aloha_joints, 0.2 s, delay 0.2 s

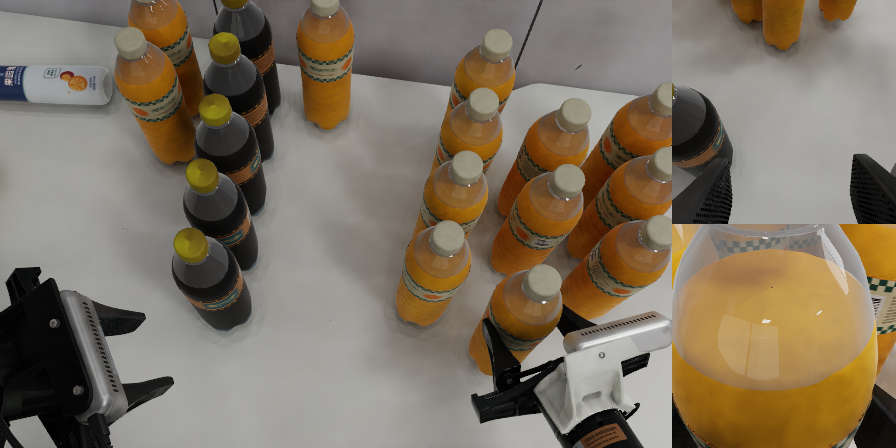R joints 19 71 -8 -8 -35 2, 272 -187 167, 80 40 -44, 45 -89 0, 63. L joints -33 46 -44 -19 51 27, 166 137 290, 38 -58 -72, -80 -59 6, 52. Camera 80 -32 865, 35 6 -93, 15 -99 0
[-0.569, 0.801, -0.766, -0.340, 0.897, 0.477, 0.52, 0.334, 1.246, -0.134, -0.139, -0.613, 0.033, 0.63]

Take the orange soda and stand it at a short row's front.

[-0.723, 1.178, -1.055, -0.438, 0.892, 0.705, 0.52, 0.632, 1.164, -0.165, -0.277, -0.574, 0.129, 0.50]
